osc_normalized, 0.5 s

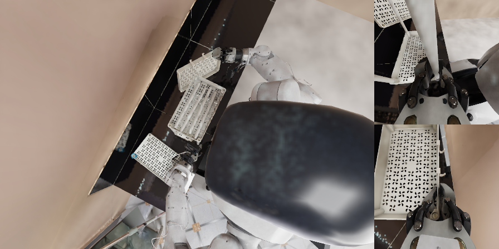R 246 -521 205, 97 24 -5, 11 -25 96, 4. L 175 -70 97, -22 -93 -31, -98 22 3, 10. Camera 218 14 1062, 5 -15 -99, -95 -31 0

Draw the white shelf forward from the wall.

[0.152, 0.104, -0.014, -0.057, -0.036, 0.134, 1.00, 0.000, 0.000, 0.000, 0.000, 0.000, 0.000, 1.00]
